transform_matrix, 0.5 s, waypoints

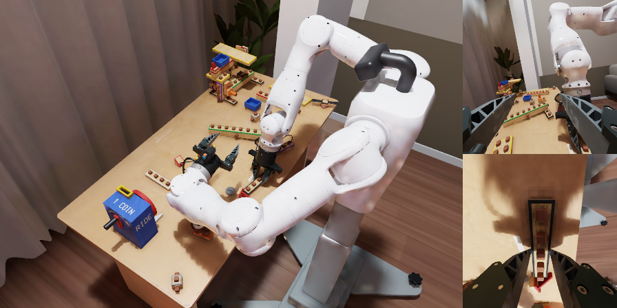R 319 38 19, 5 27 -96, -99 17 0, 31. L 423 102 219, 4 -100 7, -98 -6 -17, 77. Camera -79 816 1036, 39 -58 -71, -83 -56 0
right matrix: -0.165 -0.985 0.045 0.319 -0.949 0.171 0.265 0.038 -0.269 0.001 -0.963 0.019; gripper: 0.031
left matrix: -0.169 -0.985 0.045 0.423 0.066 -0.057 -0.996 0.102 0.983 -0.165 0.074 0.219; gripper: 0.077

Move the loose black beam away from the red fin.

right matrix: -0.259 -0.963 0.074 0.330 -0.928 0.269 0.259 0.034 -0.269 -0.002 -0.963 0.057; gripper: 0.000
left matrix: -0.171 -0.984 0.045 0.424 0.068 -0.057 -0.996 0.102 0.983 -0.167 0.077 0.219; gripper: 0.078
